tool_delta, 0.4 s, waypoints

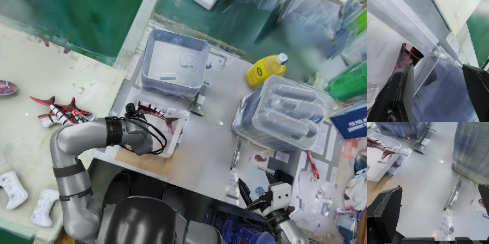R 308 631 -36, -20 59 78, 98 5 21, 80. L -39 751 172, -18 74 65, -38 -66 64, 49. Camera 843, 16 97 18, 99 -16 0

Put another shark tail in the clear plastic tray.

R500500500 L532512504510515457508
